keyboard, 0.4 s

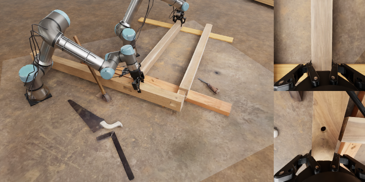R 34 916 941, 31 94 -15, 37 3 93, 73. L 452 937 1955, 0 100 -1, -89 0 45, 64. Camera 1023, 0 71 71, 100 0 0

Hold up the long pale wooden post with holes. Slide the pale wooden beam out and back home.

R> x41 L> d5 f1 w9 x40
